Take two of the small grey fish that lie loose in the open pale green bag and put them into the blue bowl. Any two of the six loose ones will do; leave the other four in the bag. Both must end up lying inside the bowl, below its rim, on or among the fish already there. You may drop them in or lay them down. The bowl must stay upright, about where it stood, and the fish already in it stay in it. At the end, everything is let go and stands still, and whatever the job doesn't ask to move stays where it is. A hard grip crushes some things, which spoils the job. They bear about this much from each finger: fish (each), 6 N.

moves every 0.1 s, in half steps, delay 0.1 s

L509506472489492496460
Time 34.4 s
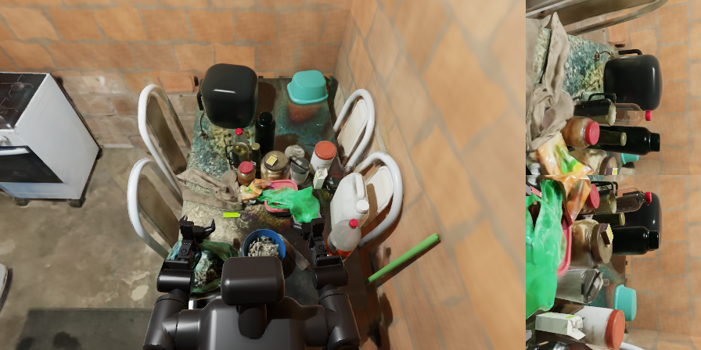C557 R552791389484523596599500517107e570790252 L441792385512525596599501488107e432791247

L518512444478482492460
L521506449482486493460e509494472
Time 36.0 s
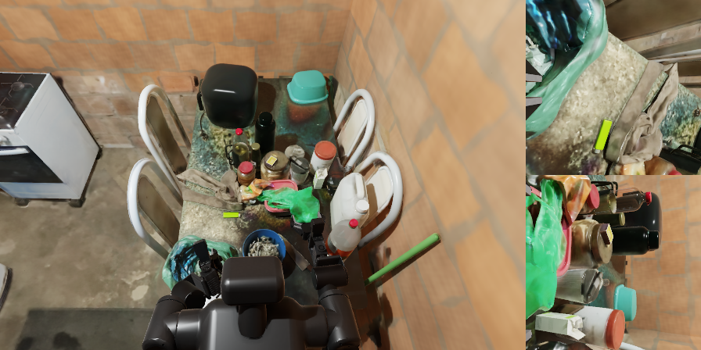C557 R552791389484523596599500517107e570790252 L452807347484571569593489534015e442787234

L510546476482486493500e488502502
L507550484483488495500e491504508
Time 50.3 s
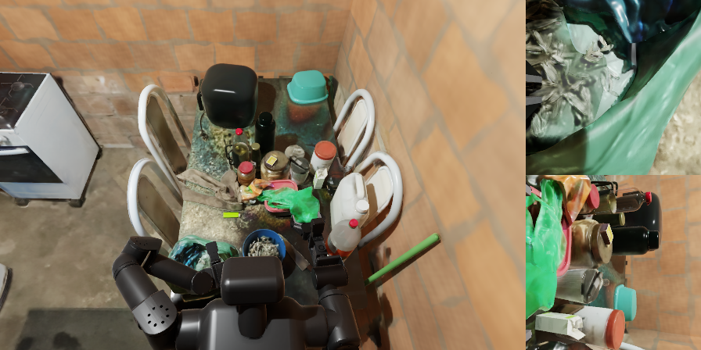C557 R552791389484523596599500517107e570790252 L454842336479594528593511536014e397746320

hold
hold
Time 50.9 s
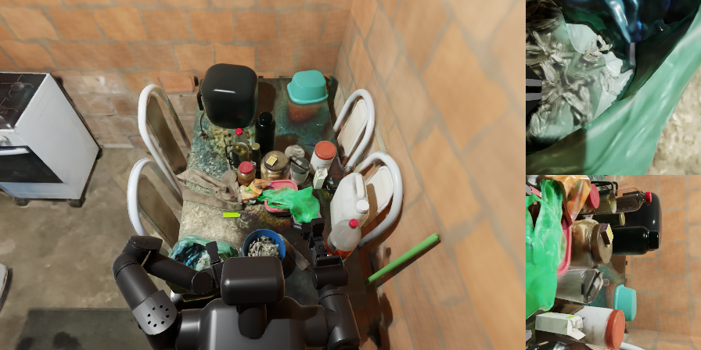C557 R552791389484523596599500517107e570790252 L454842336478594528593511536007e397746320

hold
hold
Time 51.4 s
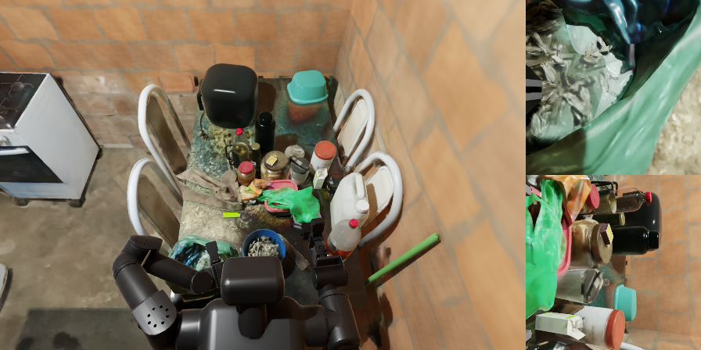C557 R552791389484523596599500517107e570790252 L454841336478594528593511536006e397745320

L510430488
L509452494e500472512
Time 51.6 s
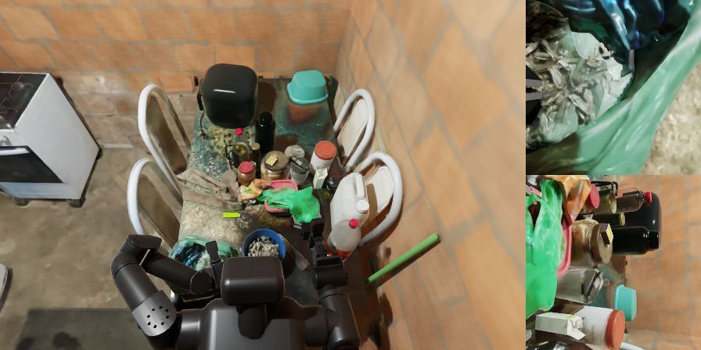C557 R552791389484523596599500517107e570790252 L455836334478594527593511536006e396743320

L506482501e506484511
hold
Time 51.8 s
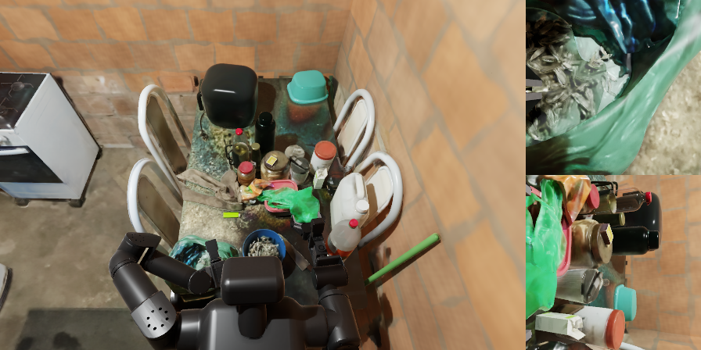C557 R552791389484523596599500517107e570790252 L456832334479594528593510536006e396741321

hold
hold
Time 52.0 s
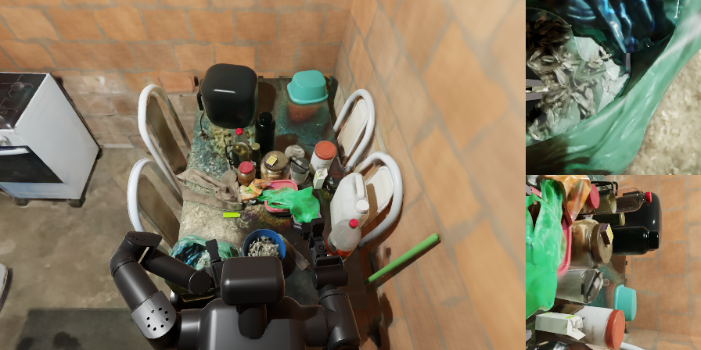C557 R552791389484523596599500517107e570790252 L456831334478594528593511536006e396740321

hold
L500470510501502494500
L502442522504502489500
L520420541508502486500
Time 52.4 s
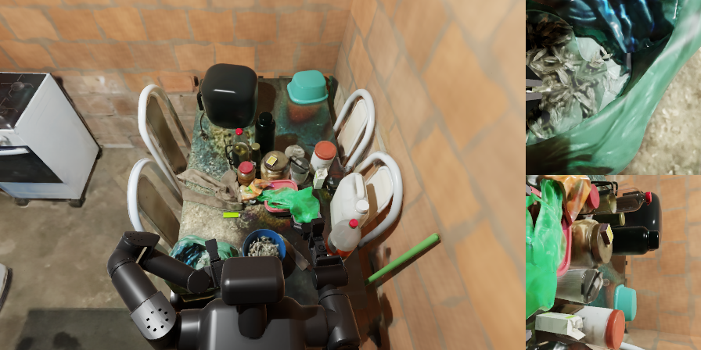C557 R552791389484523596599500517107e570790252 L456828335481594528593508535006e394738321

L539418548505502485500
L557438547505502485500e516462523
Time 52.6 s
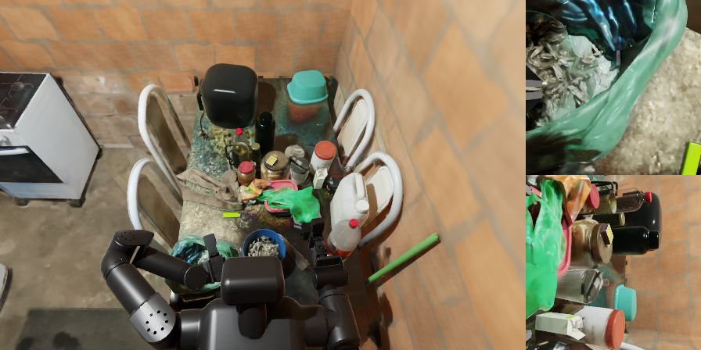C557 R552791389484523596599500517107e570790252 L457823337484594529594505535005e392734320

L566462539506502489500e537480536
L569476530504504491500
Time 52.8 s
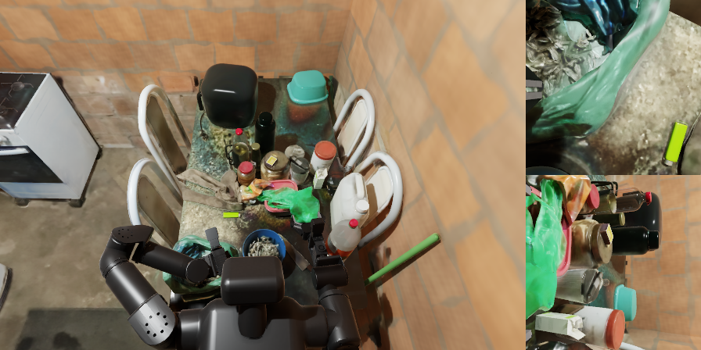C557 R552791389484523596599500517107e570790252 L464815342490595530594498534005e394730322

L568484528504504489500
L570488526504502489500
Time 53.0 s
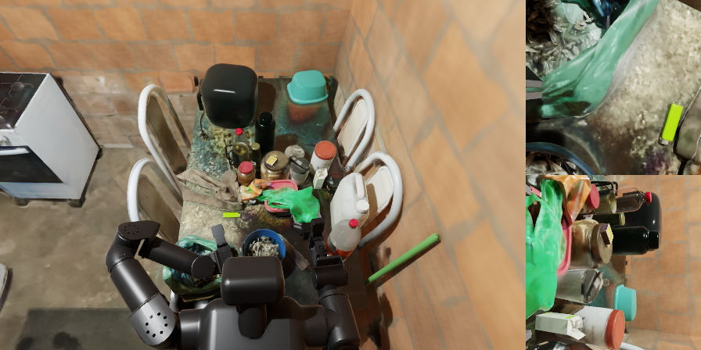C557 R552791389484523596599500517107e570790252 L471813345494595532594495533005e398730326

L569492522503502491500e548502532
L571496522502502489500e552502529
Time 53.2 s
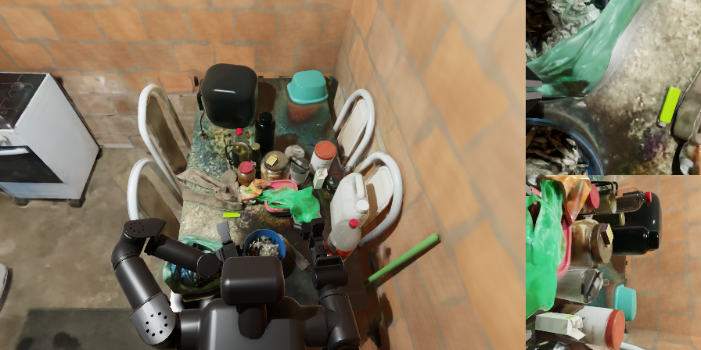C557 R552791389484523596599500517107e570790252 L478812347497594533594491533005e402730329

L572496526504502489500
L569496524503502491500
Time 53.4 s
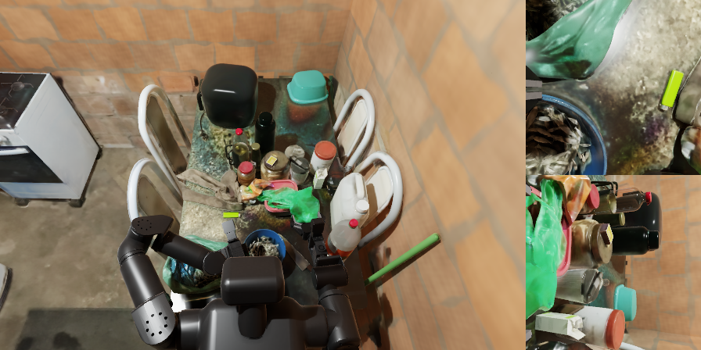C557 R552791389484523596599500517107e570790252 L485812350501594534594488532005e407731331

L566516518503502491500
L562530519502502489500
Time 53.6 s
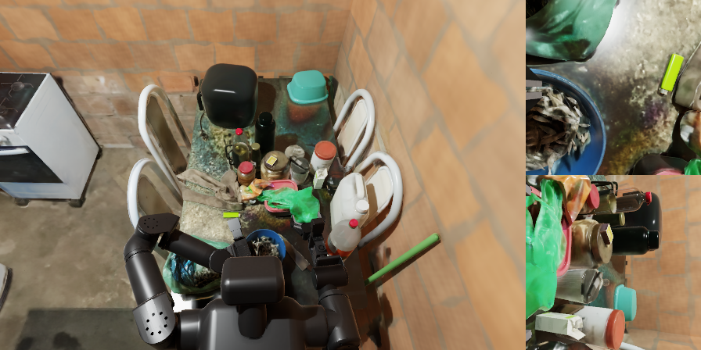C557 R552791389484523596599500517107e570790252 L490812351503594534594485531005e411731333

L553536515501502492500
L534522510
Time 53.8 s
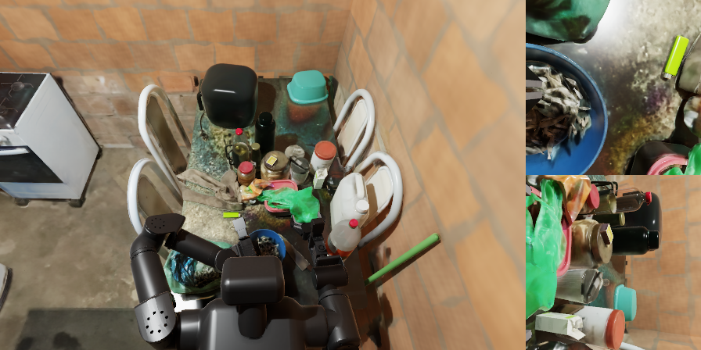C557 R552791389484523596599500517107e570790252 L497815354508593536593481530005e416735334

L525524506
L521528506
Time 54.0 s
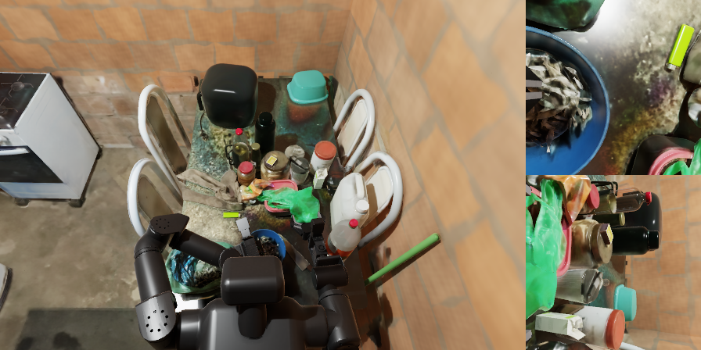C557 R552791389484523596599500517107e570790252 L501817355509593536593480530005e419737335

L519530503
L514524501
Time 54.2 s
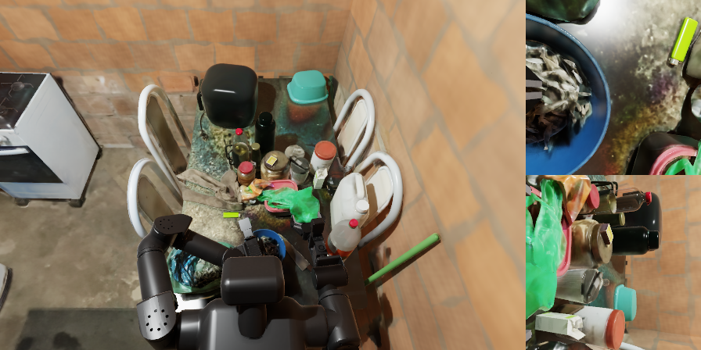C557 R552791389484523596599500517107e570790252 L503820356509593536593479530005e421738335

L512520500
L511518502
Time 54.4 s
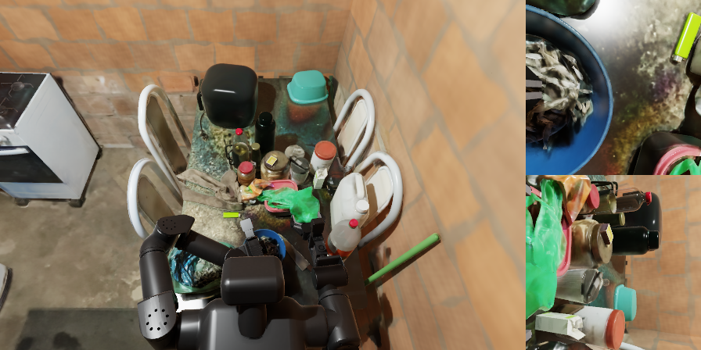C557 R552791389484523596599500517107e570790252 L504821356509593536593480530005e422739335

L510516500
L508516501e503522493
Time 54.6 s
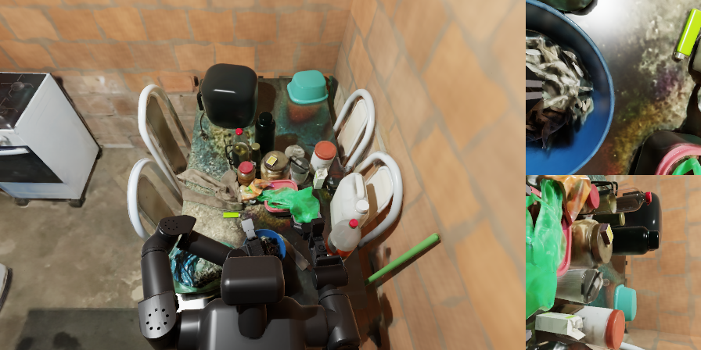C557 R552791389484523596599500517107e570790252 L505823357509593536593480530005e424740335

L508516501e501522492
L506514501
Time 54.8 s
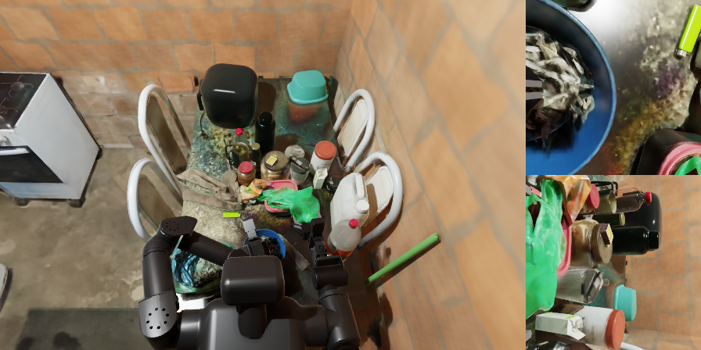C557 R552791389484523596599500517107e570790252 L506824357509593536593480529005e424742335

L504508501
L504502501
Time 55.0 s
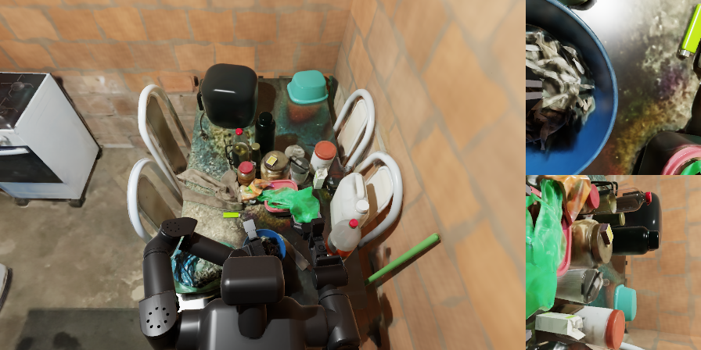C557 R552791389484523596599500517107e570790252 L506825357509593535593480530005e425743335

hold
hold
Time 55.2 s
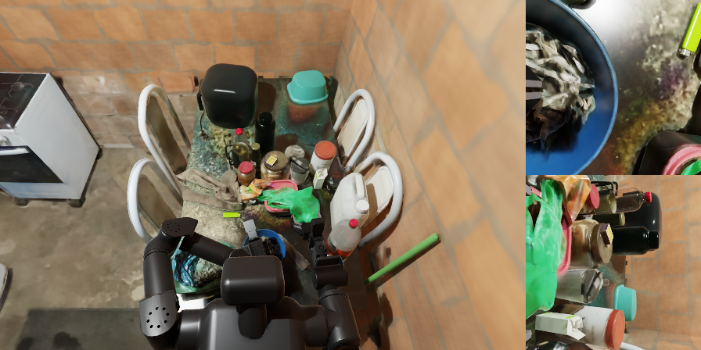C557 R552791389484523596599500517107e570790252 L507826357509593535593480530005e425744335

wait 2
L485474495500500500510
L468446490500500500510
